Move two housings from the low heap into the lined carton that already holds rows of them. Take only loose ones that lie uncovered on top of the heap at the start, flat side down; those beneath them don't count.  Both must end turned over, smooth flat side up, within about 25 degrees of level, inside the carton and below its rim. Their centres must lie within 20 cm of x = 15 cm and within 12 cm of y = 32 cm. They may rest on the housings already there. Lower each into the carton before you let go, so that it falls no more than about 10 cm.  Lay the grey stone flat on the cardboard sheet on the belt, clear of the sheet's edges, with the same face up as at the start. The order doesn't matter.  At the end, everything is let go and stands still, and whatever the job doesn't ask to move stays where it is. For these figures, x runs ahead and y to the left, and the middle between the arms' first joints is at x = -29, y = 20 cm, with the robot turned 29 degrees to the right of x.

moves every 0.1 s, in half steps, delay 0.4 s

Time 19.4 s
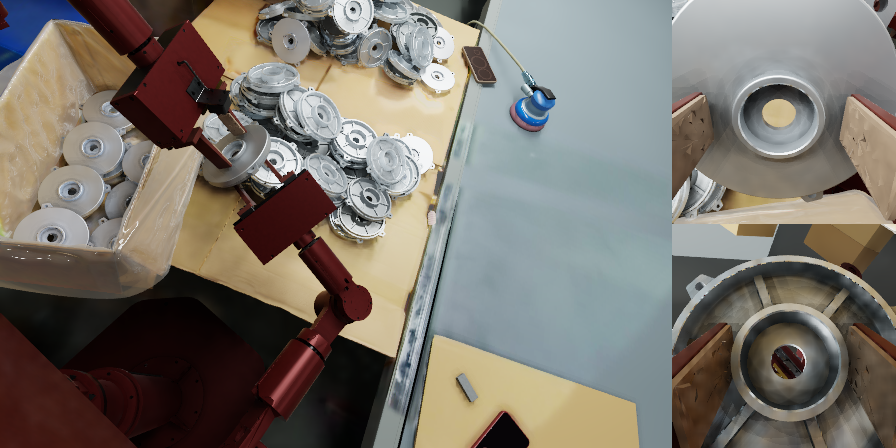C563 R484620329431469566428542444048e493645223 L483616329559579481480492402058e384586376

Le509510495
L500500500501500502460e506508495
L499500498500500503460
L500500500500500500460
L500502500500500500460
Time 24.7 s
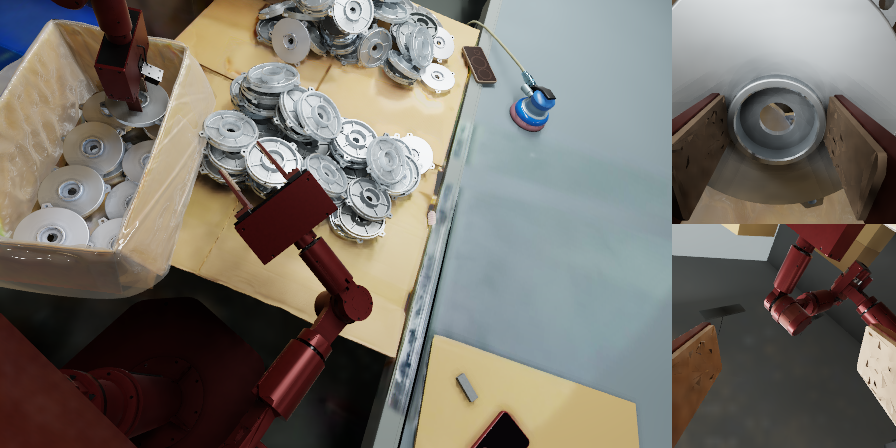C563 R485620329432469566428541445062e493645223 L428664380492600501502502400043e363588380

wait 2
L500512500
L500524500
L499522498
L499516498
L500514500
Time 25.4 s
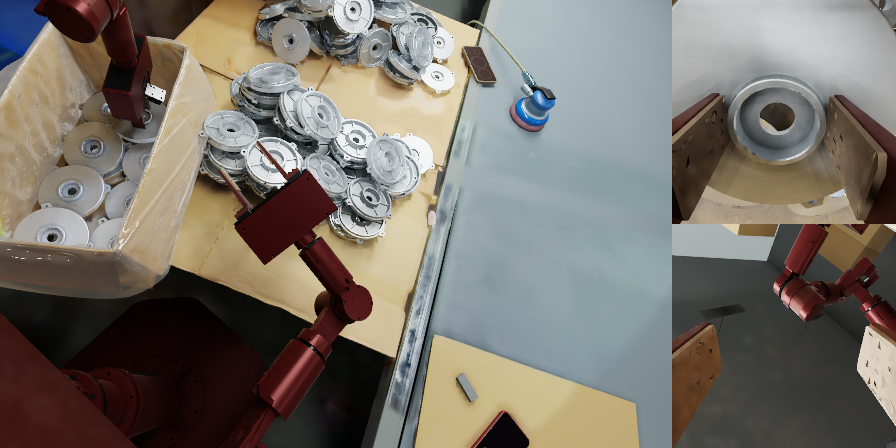C563 R485620329432469566428541445062e493645223 L428669380492600502502502400043e362591380

L500510500
L500508500
L500504500500502500515
L500502500500502500515
L500500500500500500509
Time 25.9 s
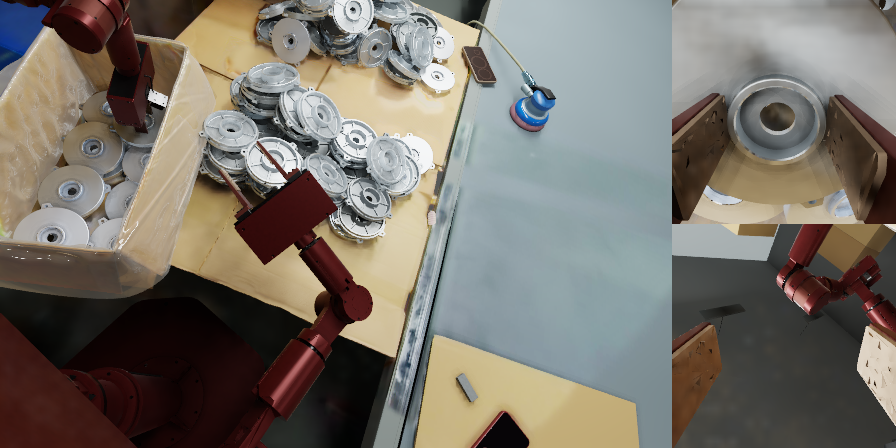C563 R485620329432469566428541445062e493645223 L427674380492600502503502400043e362593379

hold
hold
hold
hold
L500456497
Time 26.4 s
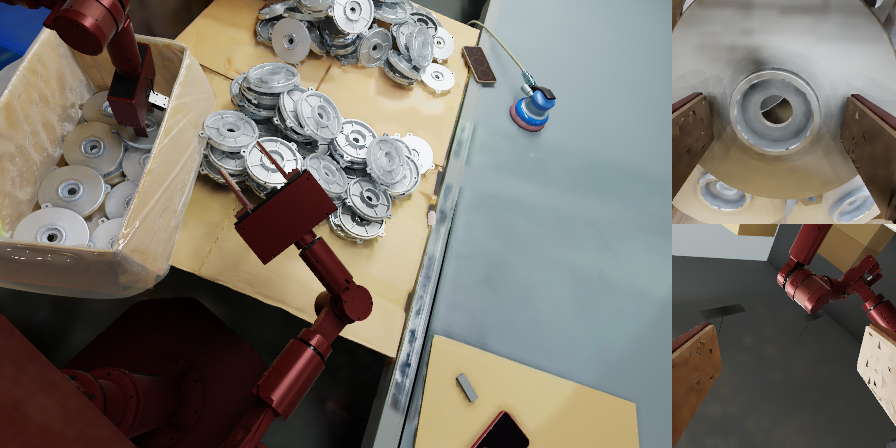C563 R485620329432469566428541445062e493645223 L427674380492600502502502400058e362592380

L501412494
L503396498
L502396499
L502396496
L502396496
L503396498
L503396498
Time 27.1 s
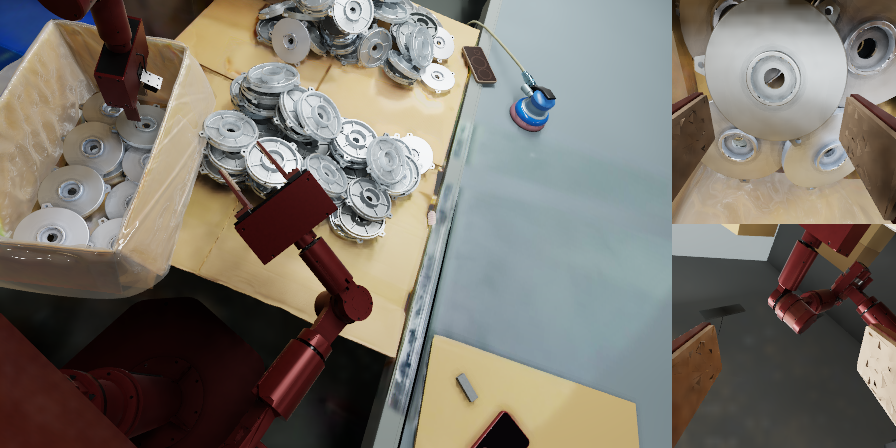C563 R485620329432469566428541445062e493645223 L428654379492600502502502400058e363584381

L503442498
L502486499
hold
hold
R494502502501500494500e501500502
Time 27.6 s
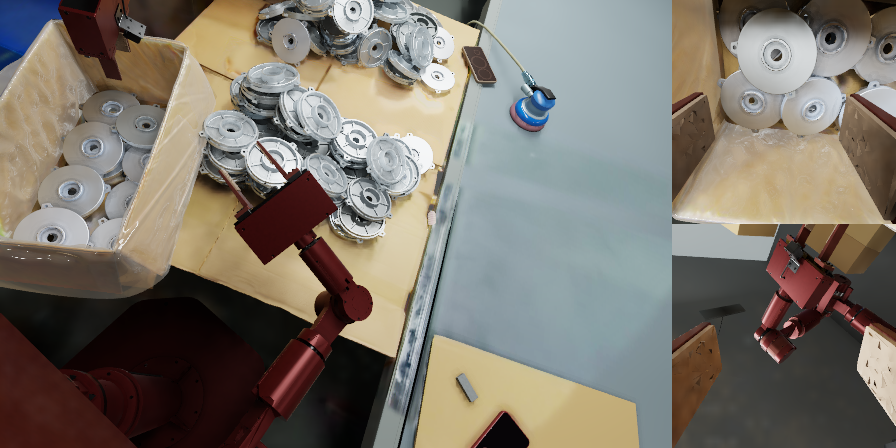C563 R485620329432469566428541445062e493645223 L428629378493600502502502400058e364572382

R476508506506498478500e506498505
R460520511512498453500e516498511
R450534514516496432500e524496514
R449548517520494416500e530494519
R461562518528492402500e534492521
R480572520533490393500e538490523
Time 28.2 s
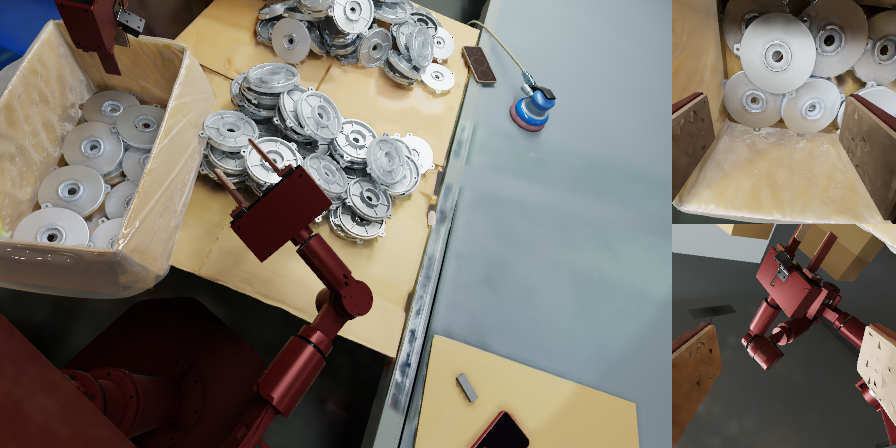C563 R479621330426479564437557446062e495644225 L428629378493600502502502400058e365571382

R508574524534488387500e542488525
R537568527535484382500e545484526
R562554530534482385500e545482526
R577536531532484391500e543484522
R586516532529484397500e540484519
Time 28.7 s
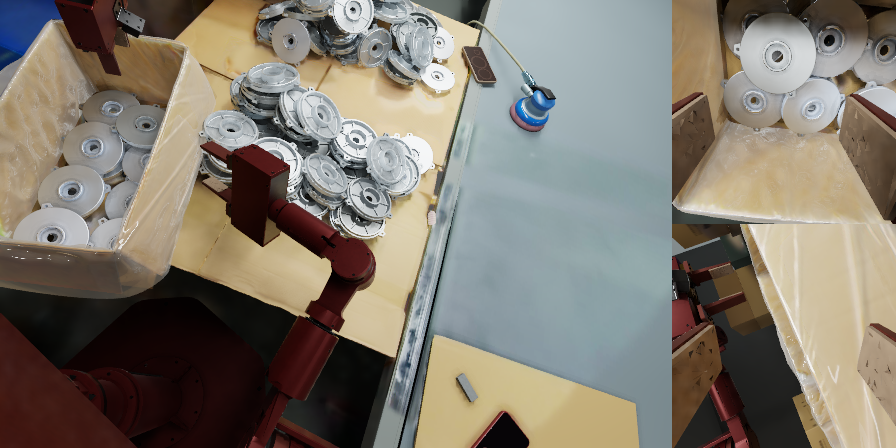C563 R472639335428536559519593467062e504642230 L428629378493600502502502400058e365571382

R585500530523486409500e535482519
R571488523518488428500e529486515
R556484517512492447500e523490510
R533488510507496469500e512494506
R511496504503498488500e504498502
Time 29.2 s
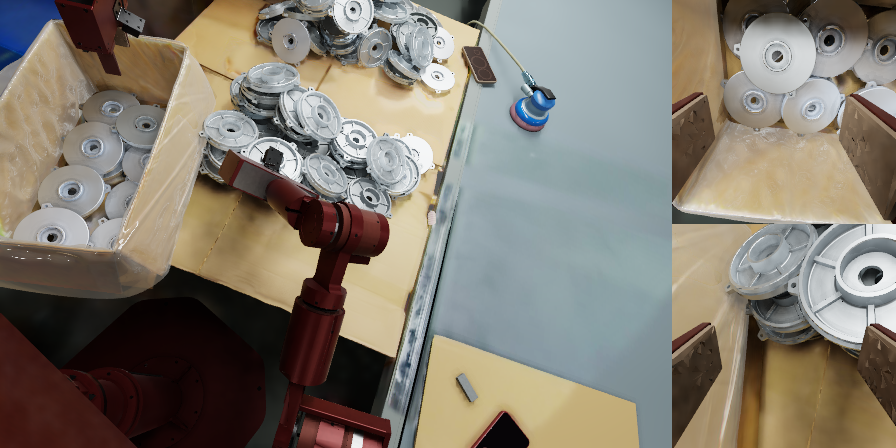C563 R491647343475569568594535499062e514638236 L428629378493600502502502400058e365571382

hold
hold
hold
hold
R501508507
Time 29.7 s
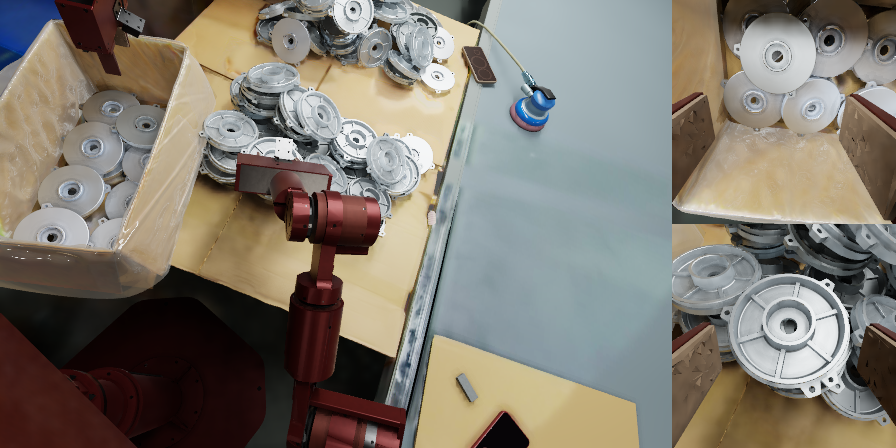C563 R499644346491570571600509504062e518636238 L428629378493600502502502400058e365571382

R499518516497500500500
R496522518
R496520518
R497516512499500498500e512492506
R497516512e515490509
R496518518498498497500
R499520518
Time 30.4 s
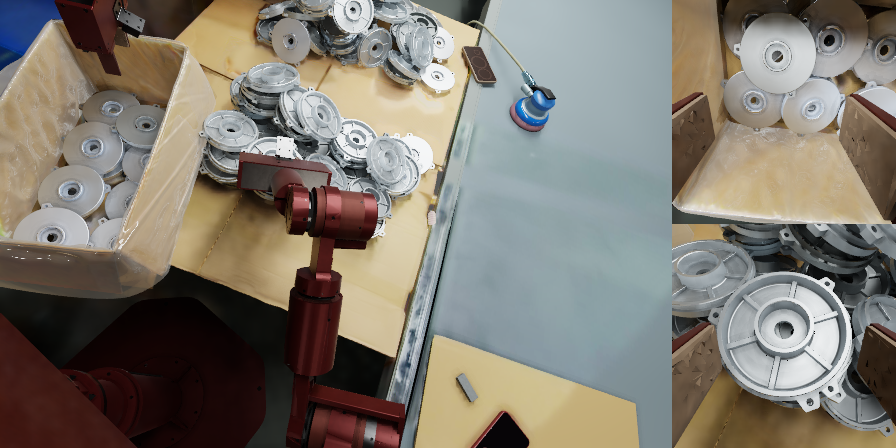C563 R499649349491570571600508504062e518635239 L428629378493600502502502400058e365571382

R496520518
R497516512497500500500
R497516512
R498518514
R499520511
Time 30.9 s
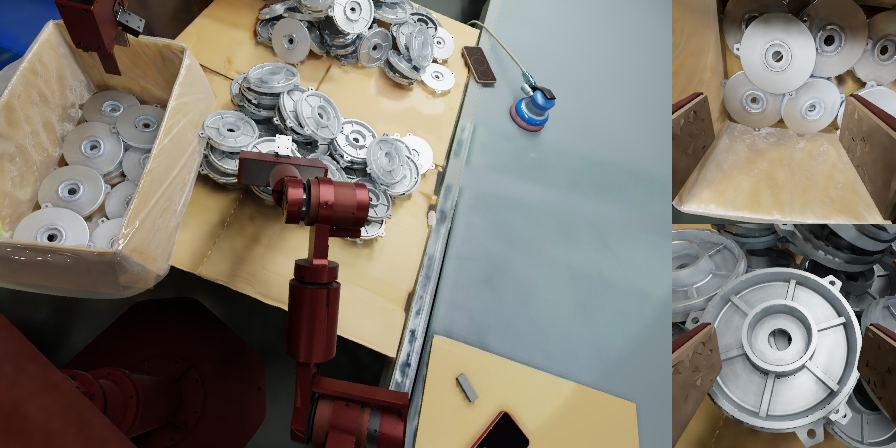C563 R499654354493572569600506504062e519633241 L428629378493600502502502400058e365571382

R497518510
R497514510
R498510507
R498506504e511498501
R498506504e511496501
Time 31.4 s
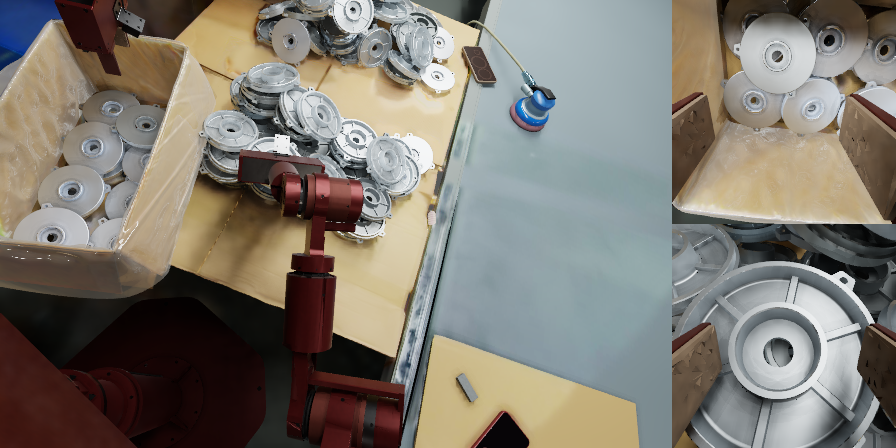C563 R499659357493572569600506504062e518632242 L428629378493600502502502400058e365571382

R500504503502500499460
R500500500500500500460
R500500500500500500460
R500500500500500500460
R500500500500500500460
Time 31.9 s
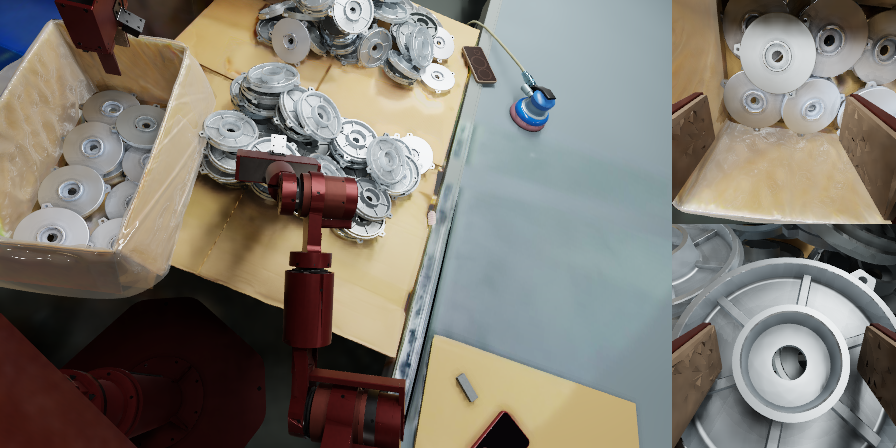C563 R497660358492572569600506505047e518632242 L428629378493600502502502400058e365571382

R501464492
R502428483
R508418471
R510422457
R512424453
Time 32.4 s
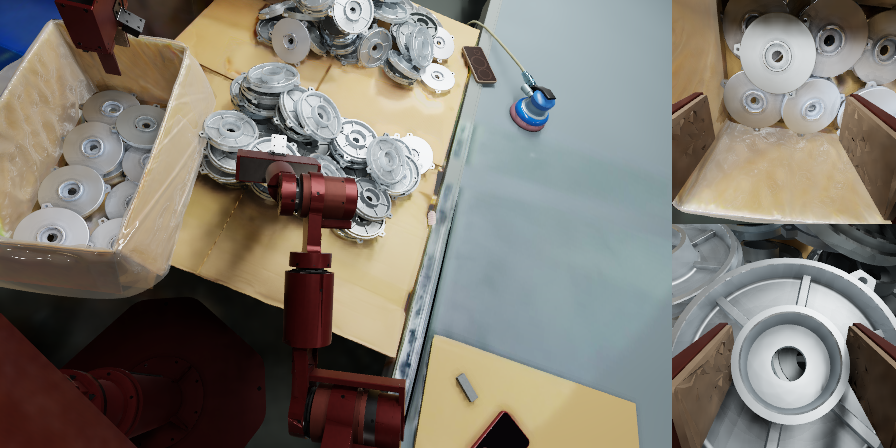C563 R498658357493573568600506505047e519631243 L428629378493600502502502400058e365571382

R510424451
R510424451
R512422453
R506456475
R502490496
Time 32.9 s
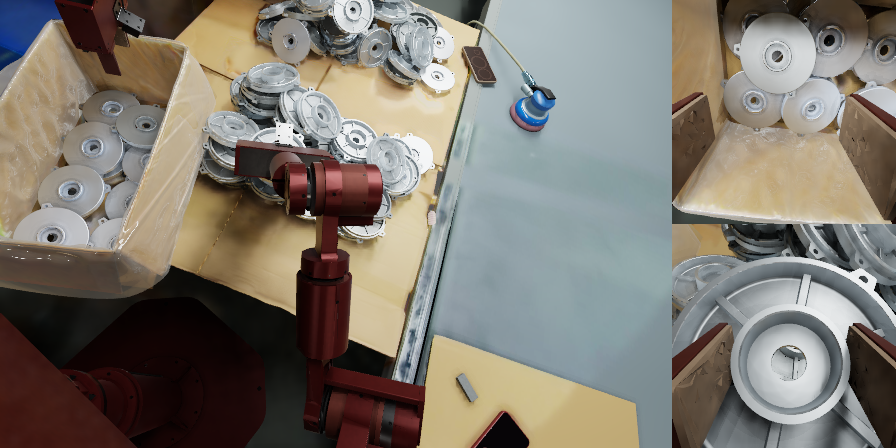C563 R500637346493573568600505504047e523628244 L428629378493600502502502400057e365571382

hold
hold
hold
hold
hold
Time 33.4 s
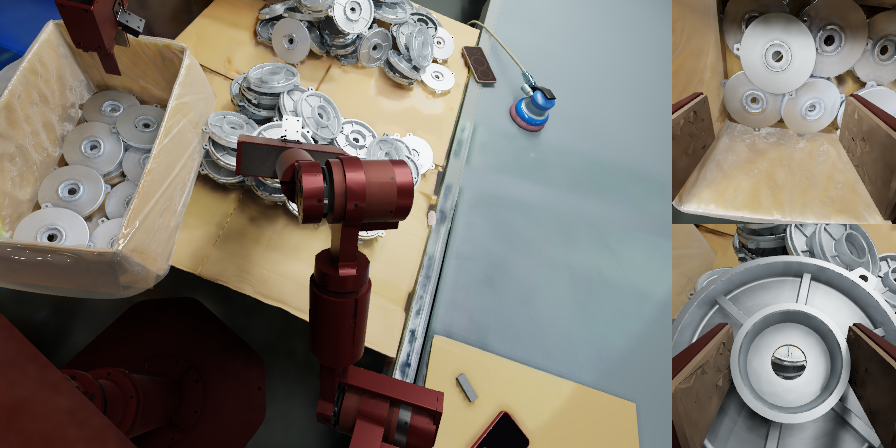C563 R501626340493572569600505504047e526626245 L428629378493600502502502400057e365571382

R493504498498502507490e496504498
R469516493494502528490e487512493
R442526487489504551490e476524486
R421528480481508573490e464532480
R408520476474510591490e452536474
R405506473470514605490e446540466
R414488471464516617490e442542461
R436470474461516622490e438538460
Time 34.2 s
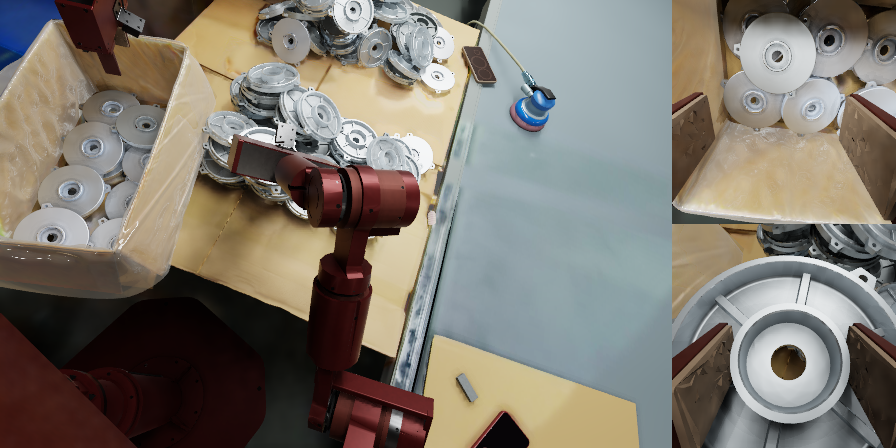C563 R491631338470571563591541498047e521630242 L428629378493600502502502400057e365571382

R467458480459518623490e437534458
R501456484457518620490e438530457
R530466489459516613490e445524459
R548476493467514601490e452518464
R555492493474512584490e458514469
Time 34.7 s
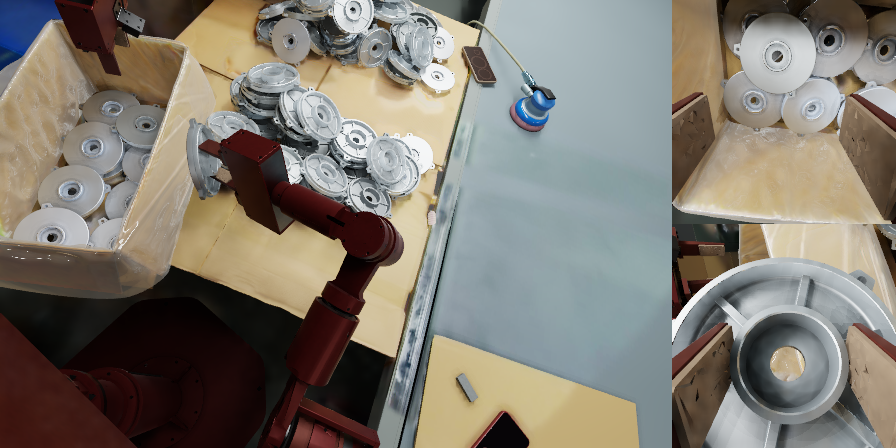C563 R471625331420525555503593463047e507640233 L428629378493600502502502400057e365571382

R549500495480508562490e470508478
R532502495490504536490e483504488
R510502497497502512490e494502495
hold
hold
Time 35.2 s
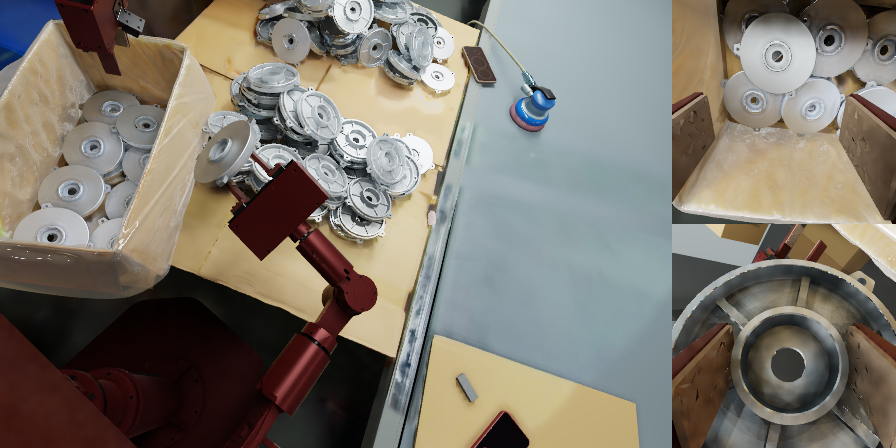C563 R483620329429474565431547444047e495645224 L428629378493600502502502400057e365571382

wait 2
L527500486501502492500e507504499
L596496448501508469500e528514496
L669478394497516444500e549528492
L700450340489522427500e563538486
L685420308478524423500e562542482
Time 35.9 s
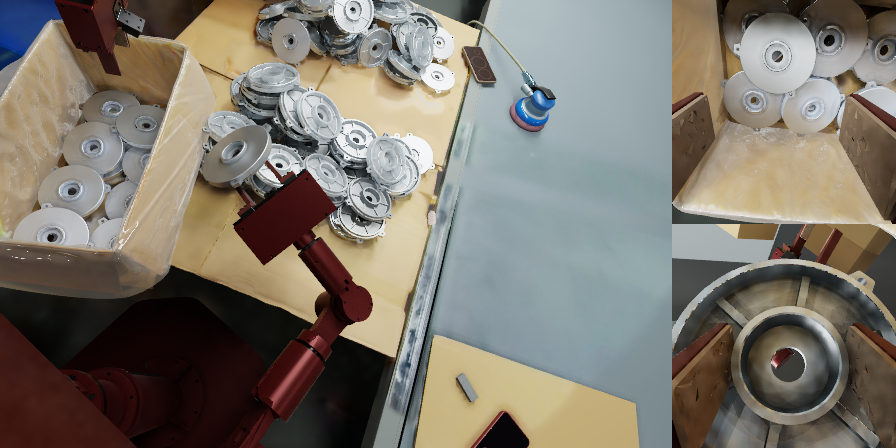C563 R485620329431470567428542444047e493645223 L430629377495600502502502400057e367572381

L636406320475522436500e552538482
L575430378482516461500e536524487
L524474453492508486500e512510496
L504496492
hold
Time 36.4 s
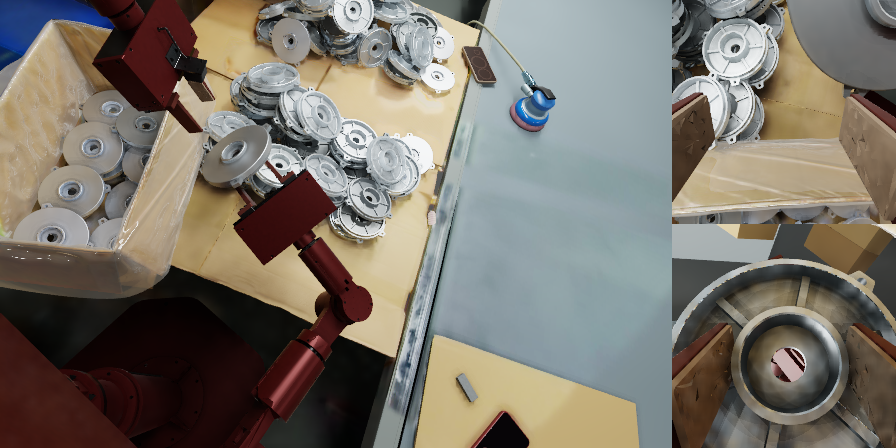C563 R485620329431470567428542444047e493645223 L475614336553584486484494402057e378579379

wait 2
L504506499
L507510499
L507512499
L506512498
L506510498
L506508498501500502500
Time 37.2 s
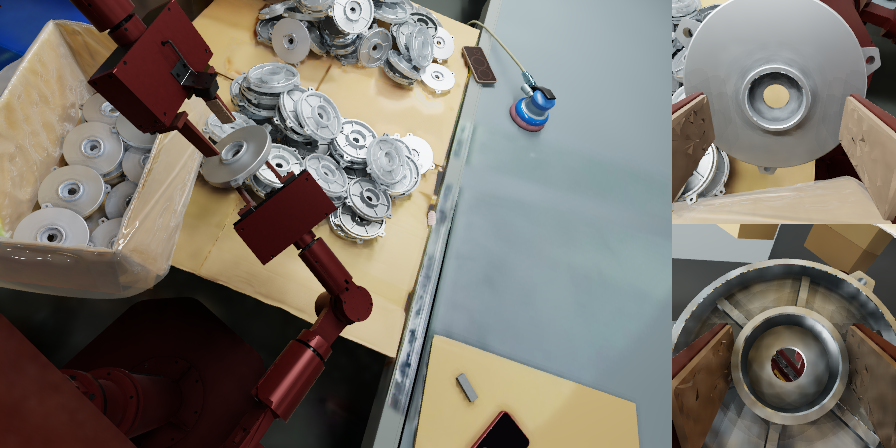C563 R485620329431470567428542444047e493645223 L480611330558579481479491403057e382582377

L504508499
L504508499
L504506499
L503504498
L503504498
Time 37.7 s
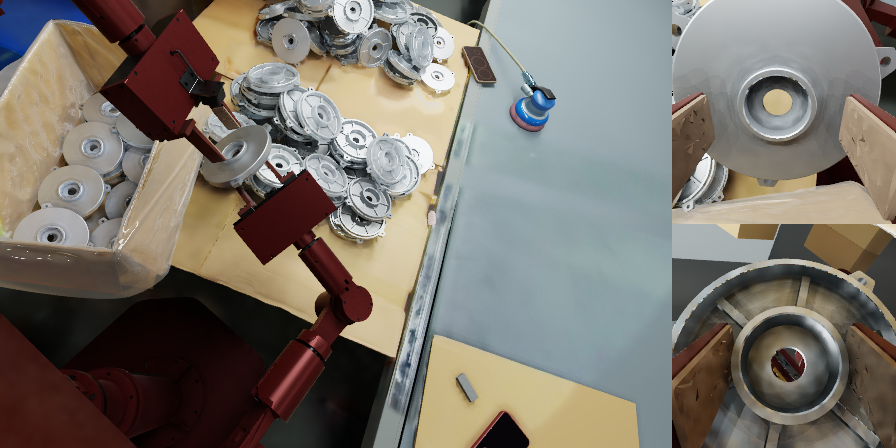C563 R485620329431470567428542444047e493645223 L481613330557580481479492403057e383583377

L503506500
L503504500
L502504499
L503504498e506512495
L503504498e508512494
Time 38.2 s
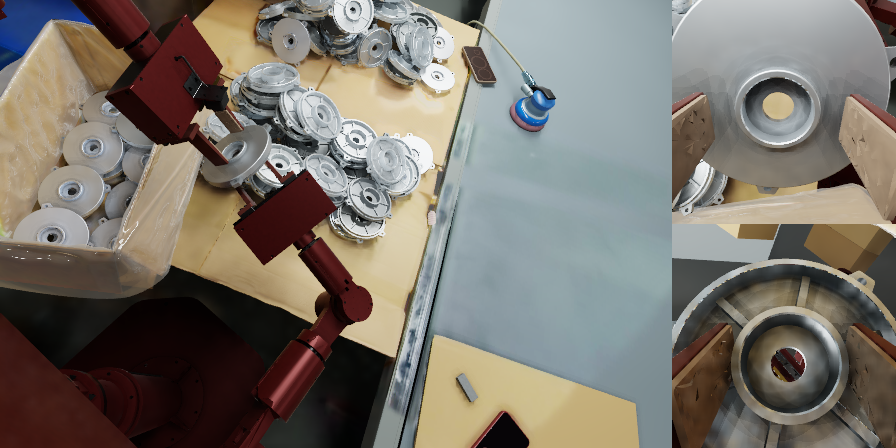C563 R485620329431470567428542444047e493645223 L482615329557580481480492402057e384584376

L502504499
L503504500
L504504499
L503504498
L502504499
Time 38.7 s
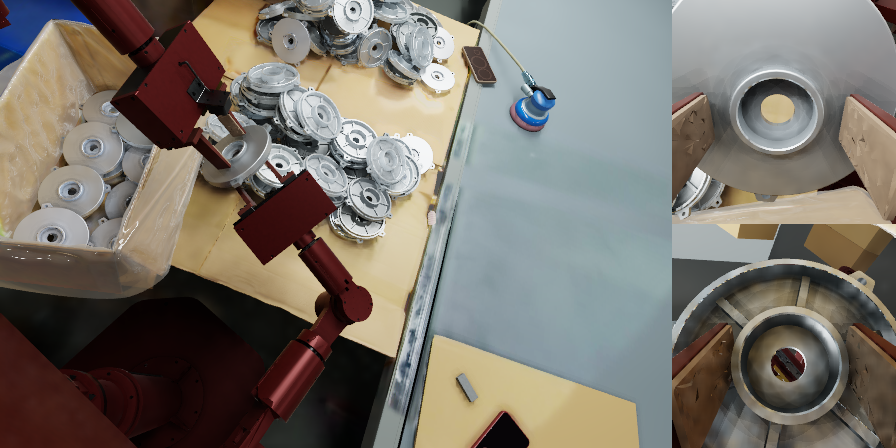C563 R485620329431470567428542444047e493645223 L483616329557580481479491402057e385586376

L502504499
hold
L502500499498500501460
L500500500498500501460
L500500500500500500460
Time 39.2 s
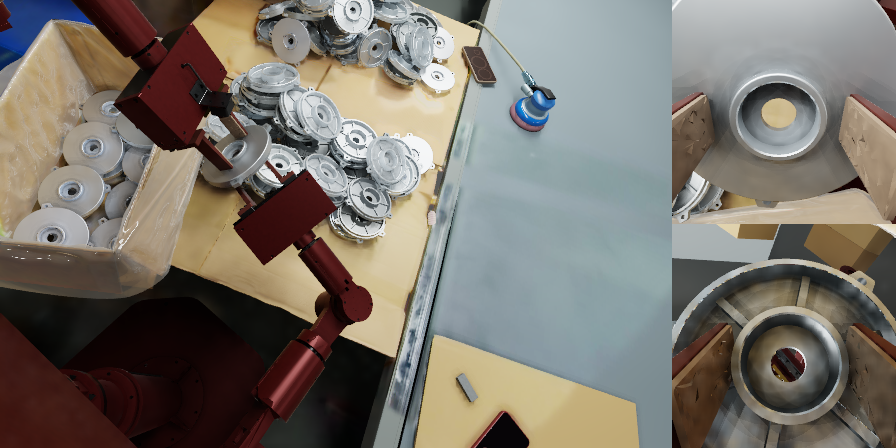C563 R485620329431470567428542444047e493645223 L483617329557580481480492402057e385586375

L500500500500500500460
L500500500500500500460
hold
hold
hold
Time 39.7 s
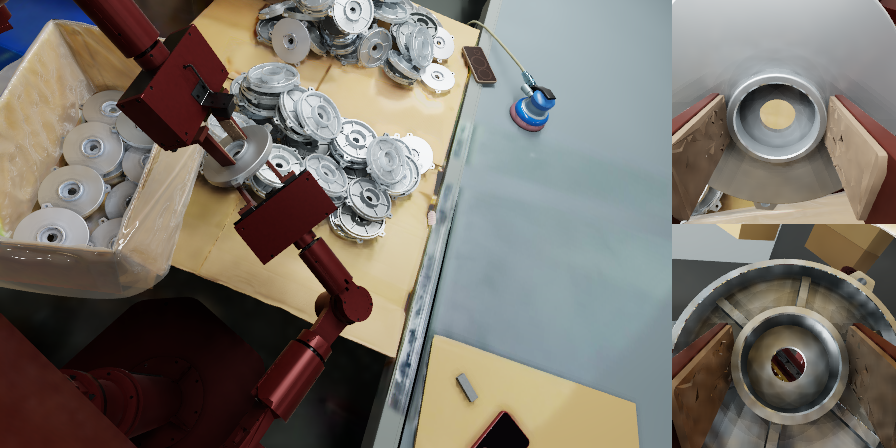C563 R485620329432470567428542445047e493645223 L484617329557580481479491403043e385586375

hold
R500500500500500500515
R500500500500500500515
R500500500500500500508
hold
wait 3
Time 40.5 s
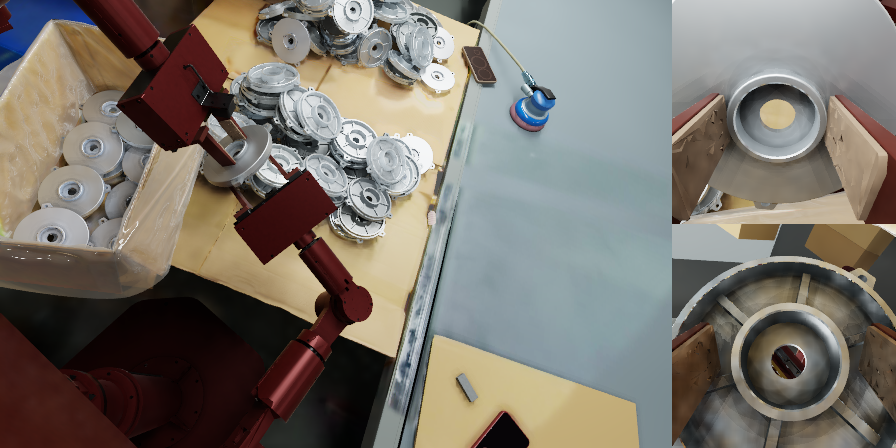C563 R485620329432470567428541445062e493645223 L484617329557580481480491402043e385586376

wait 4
L482470506
L466442511
L479462509
L495490504
hold
hold
hold
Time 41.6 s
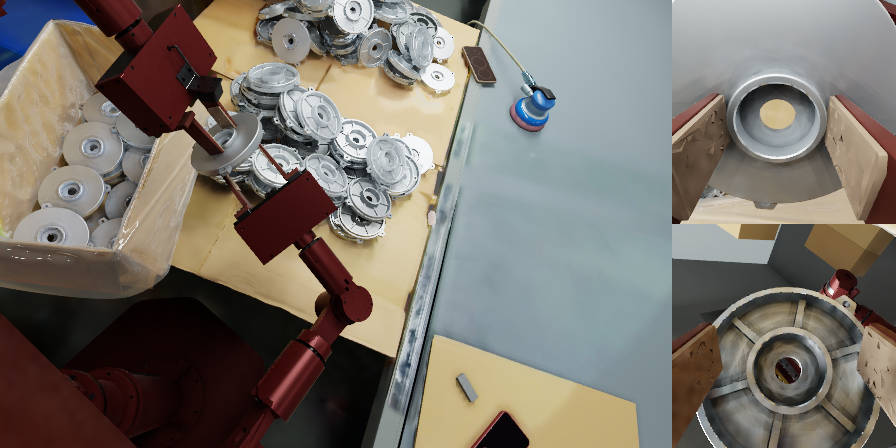C563 R485620329432470567428541445061e493645223 L479610330557580481480491402043e383583377

L488508504499500506490e498498501
L457528516502496519490e491496505
L415550528504490535490e481492508
L377560537507488548490e473490511
L349558544510486555490e467488510
L334546548513486556490e463488511
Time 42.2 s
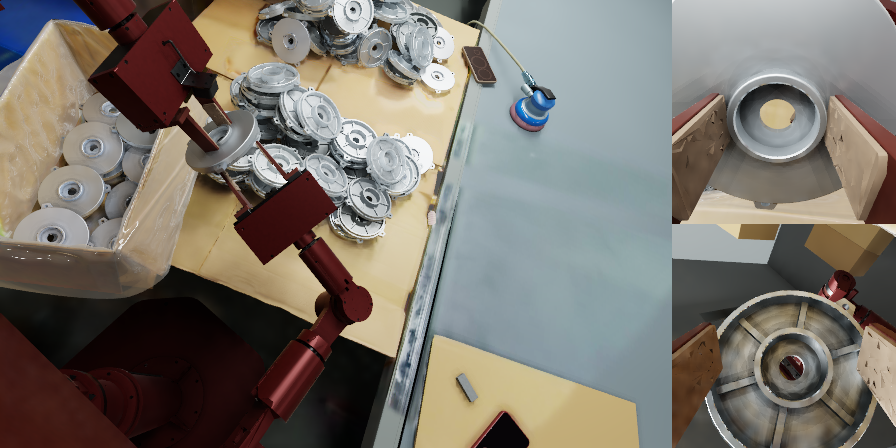C563 R485620329432470567428541445061e493645223 L475613332551584482481490402043e381582377

L336530549515488555490e463490511
L352516544512492549490e468490507
L385504534511494537490e474492505
L432498520507496522490e485496504
L476498508502500509490e496498501
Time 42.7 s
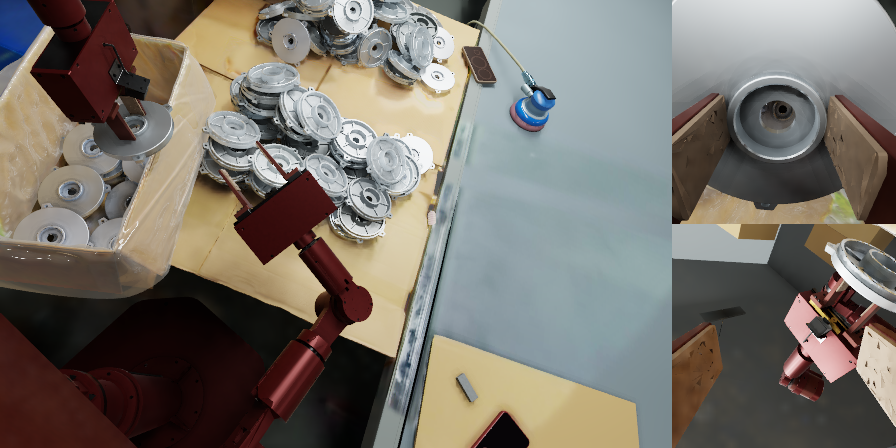C563 R485620329432470567428541445061e493645223 L435626343506600495498495400043e374579380

hold
hold
hold
hold
L504518502500498500490e497506500
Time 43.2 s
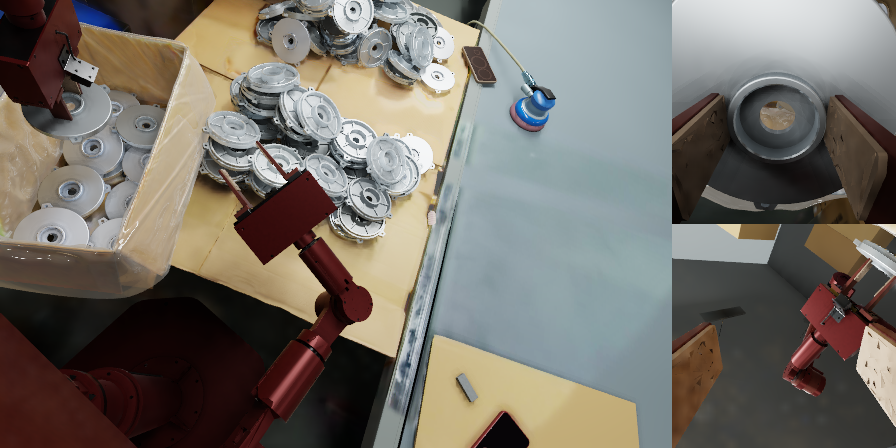C563 R485620329432470567428541445061e493645223 L419627348488599500501500400043e370579381

L515562503500496500490e494520499
L521612504500494500490e492538496
L517646502e489548496
L506654501500502500490e488550494
L495636496500504500490e489546493
L492586493500504500490e494530495
L495532496e498512497
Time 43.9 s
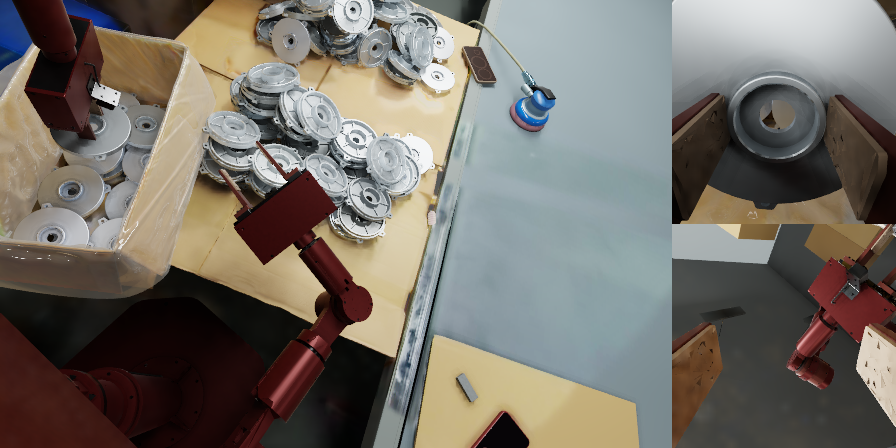C563 R485620329432470567428541445061e493645223 L423648349488599500505500400043e369584380

L498506501
hold
hold
hold
L500512500
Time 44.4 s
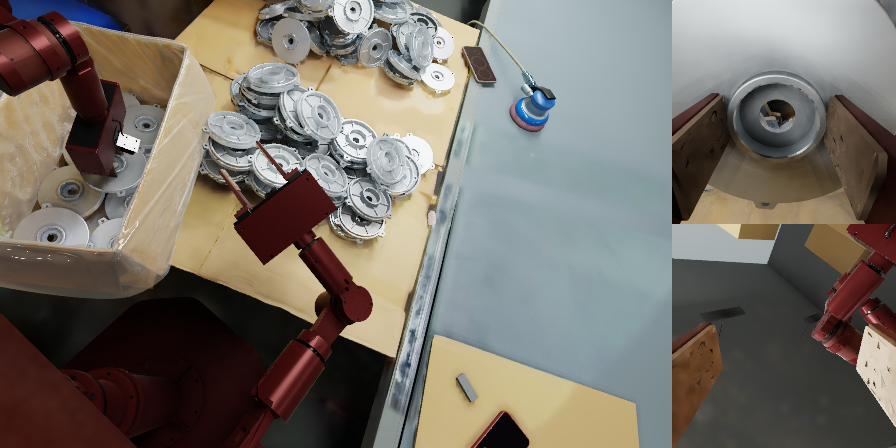C563 R485620329432470567428541445061e493645223 L421668348488599500502500400043e367592379

L500524500
L499522498
L500516500
L500514500
L500510500e498522494
L500508500e498524494
L499506498500500500514
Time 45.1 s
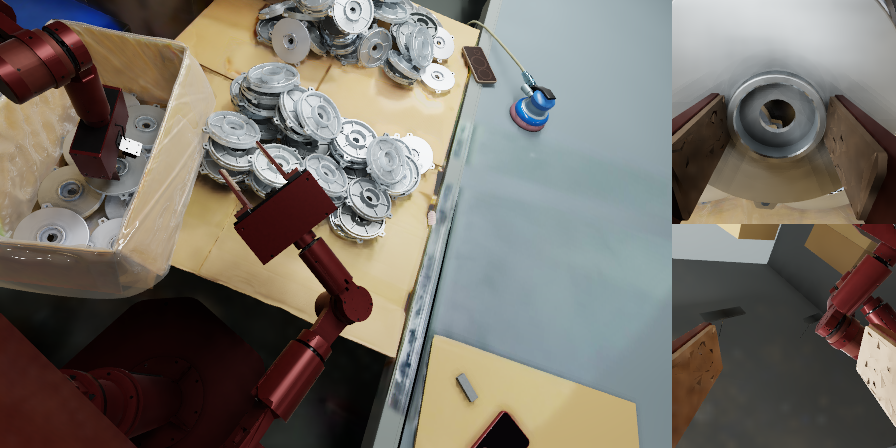C563 R485620329432470567428541445061e493645223 L422671348488599500502501400043e366594379

L500502500500500500515
L500500500500500500509
hold
hold
hold
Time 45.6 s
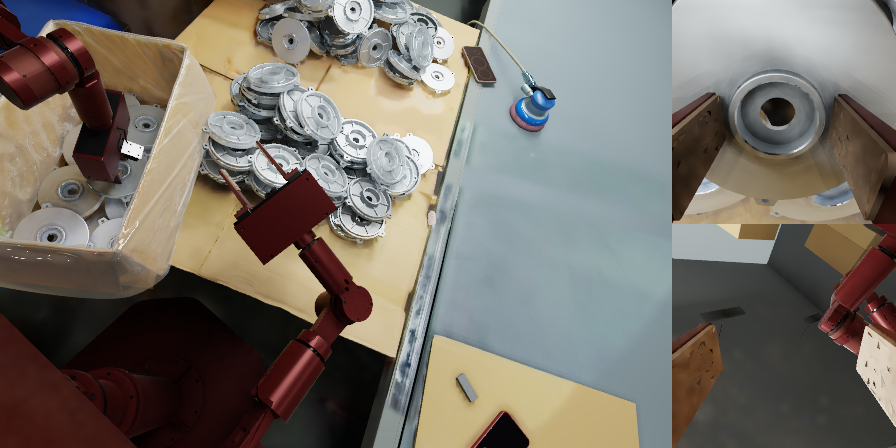C563 R485620329432470567428541445061e493645223 L422673349488599500502501400059e366597378

hold
L500462497
L502424496
L503414498
L502414496
L502414496
L502414496e515468503
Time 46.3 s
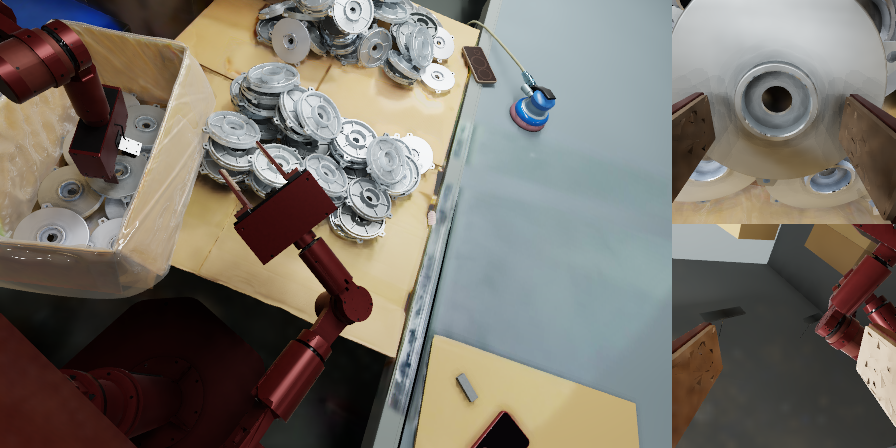C563 R485620329432470567428541445061e493645223 L422666348488599500502501400057e367593379

L502414496e517470502
L504416495
L503452498
L500488500
hold
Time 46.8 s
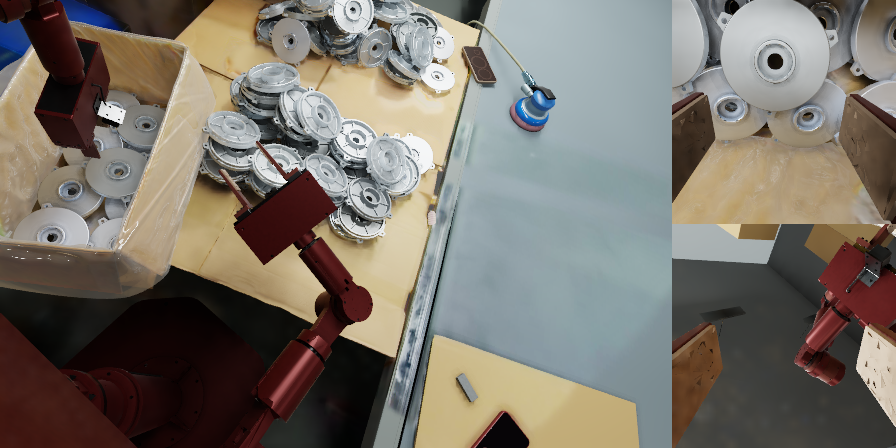C563 R485620329432470567428541445061e493645223 L422642347488599500502500400057e369583380

hold
hold
hold
hold
hold
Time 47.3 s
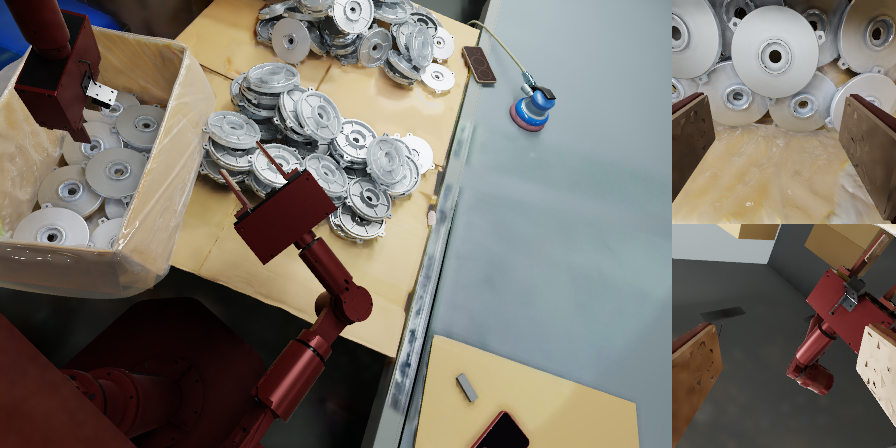C563 R485620329432470567428541445061e493645223 L423635346489599501502501400057e371578381

hold
hold
hold
hold
hold
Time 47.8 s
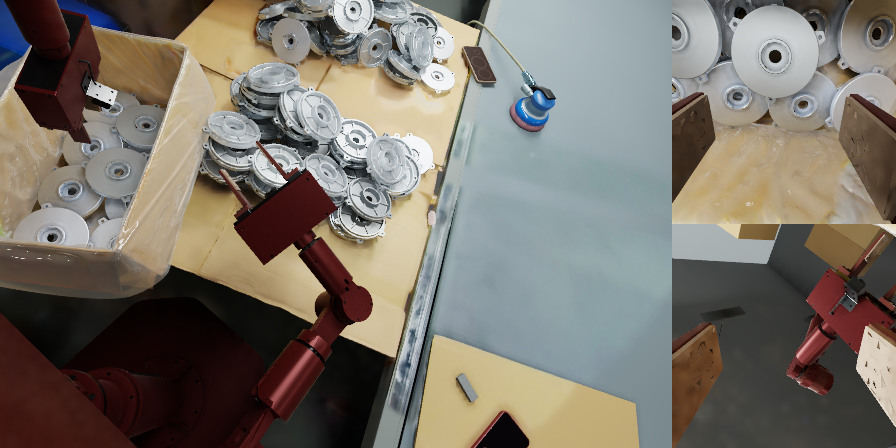C563 R485620329432470567428541445061e493645223 L423635346489599501502501400057e371578381

hold
hold
hold
hold
hold
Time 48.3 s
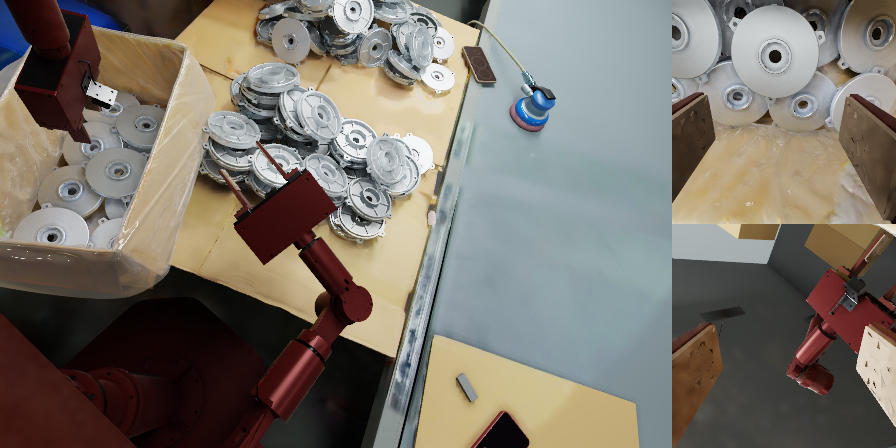C563 R485620329432470567428541445061e493645223 L423635346489599501502501400057e371578381

done
